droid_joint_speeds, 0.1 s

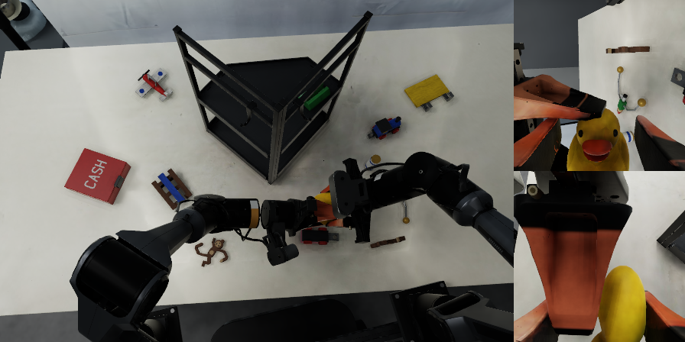R joints 11 88 -46 42 54 -98, 222 -99 136, -3 55 -83, 100 -3 -5, 62. L joints -40 109 -43 67 -61 61, 206 -87 136, -4 -95 -32, -1 32 -95, 61. Camera 73 59 874, 31 -2 -95, -8 -100 -1

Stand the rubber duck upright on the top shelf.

[0.00, 0.00, 0.00, 0.00, 0.00, 0.00, 0.48, 0.00, 0.00, -0.02, 0.04, 0.05, -0.03, 0.43]
